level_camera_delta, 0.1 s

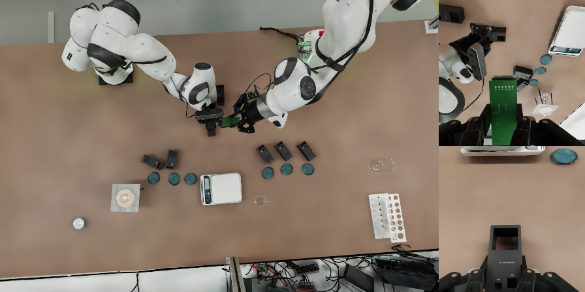R -37 1501 263, 7 82 -57, -99 0 -12, 41. L 54 1142 219, -60 79 -13, 21 0 -98, 35. Camera 1525, 0 99 11, 100 0 0

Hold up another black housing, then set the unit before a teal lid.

R500497500500500500460 L500500500500500500466
